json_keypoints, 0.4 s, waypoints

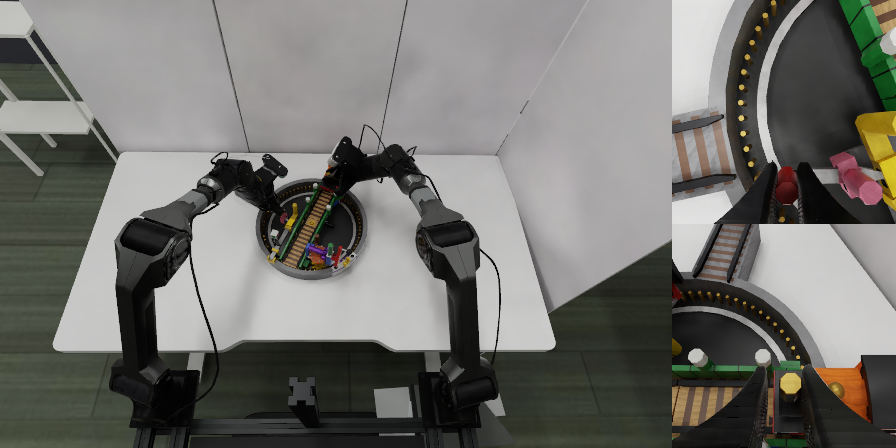R 523 -34 116, 28 71 -65, 93 -37 -1, 18. L 459 115 71, 25 -25 -94, -69 -73 2, 10. Camera -106 -36 939, 51 -2 -86, 1 -100 3
{"right": {"points": [489.6, -119.0, 194.1, 505.6, -27.1, 116.2, 540.8, -41.2, 116.0]}, "left": {"points": [429.8, 145.8, 183.6, 449.0, 104.5, 71.5, 469.8, 126.5, 71.0]}}

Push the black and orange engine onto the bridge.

{"right": {"points": [465.8, -107.2, 193.7, 482.4, -15.3, 116.2, 516.4, -28.6, 116.2]}, "left": {"points": [429.6, 145.8, 184.3, 450.3, 106.3, 72.2, 467.6, 124.6, 71.8]}}
